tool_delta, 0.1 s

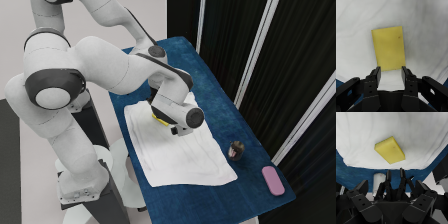R 6 883 691, -25 71 66, -93 0 -36, 85. L -48 963 793, -1 100 -1, -72 -1 -69, 38. Camera 1055, 0 79 61, 100 0 0

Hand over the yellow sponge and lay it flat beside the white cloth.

R503498497499500500500 L502500518500499491541
